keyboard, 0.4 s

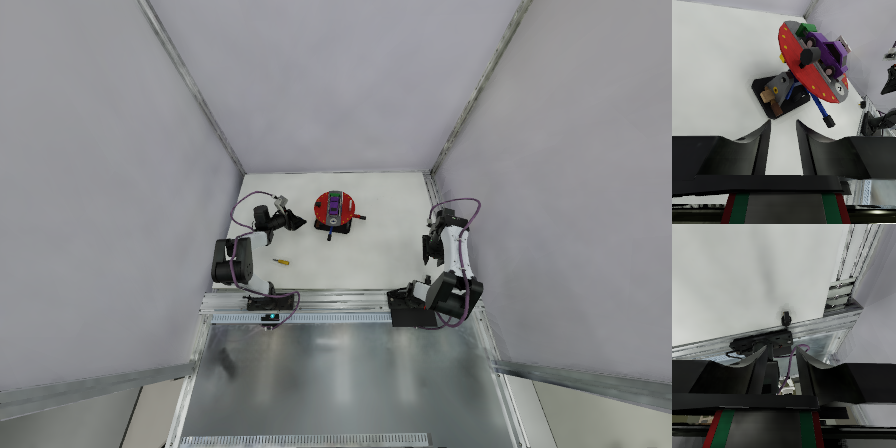R 380 835 279, 13 99 -5, 98 -13 -16, 43. L -183 854 501, 78 25 57, 61 -49 -62, 37. Camera 970, -2 87 49, 100 2 0

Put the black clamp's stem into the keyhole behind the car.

R> d14 f17 s10 k1 e1 j2 x1
